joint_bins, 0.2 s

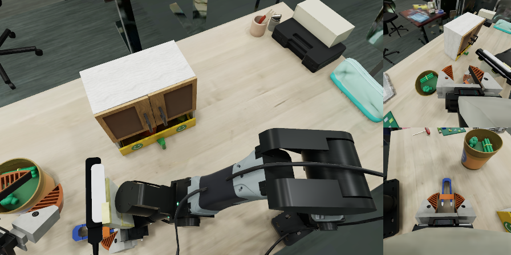R joints 62 113 55 22 -11 -7, 209 216 34, 20 78 -59, 97 -26 -1, 53. L joints 36 79 63 -67 60 81, 290 261 215, 56 -65 -51, -76 -65 -1, 61. Camera 66 58 659, 41 -21 -89, -46 -89 0

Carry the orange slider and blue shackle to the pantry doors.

128 126 130 128 128 128 91 128 128 128 128 128 128 144
